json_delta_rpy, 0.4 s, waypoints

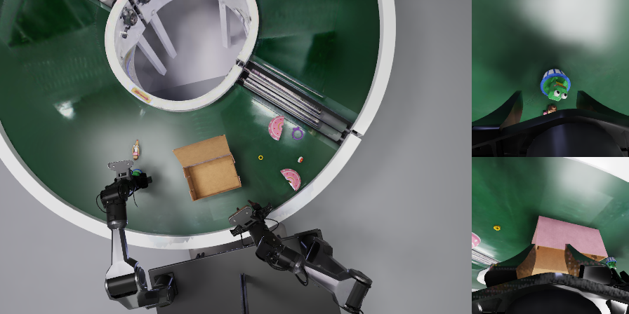R 239 -87 146, 46 17 -87, -34 94 0, 41. L 439 286 76, 28 5 -96, 8 99 7, 61. Camera 380 -85 1189, 4 -2 -100, -26 -97 1

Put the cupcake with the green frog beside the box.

{"right": {"position": {"x": 0.1, "y": -0.1, "z": 0.7}, "grip": 0.50}, "left": {"position": {"x": 12.6, "y": 6.1, "z": 10.2}, "rotation": {"roll": -0.8, "pitch": -2.3, "yaw": 0.3}}}
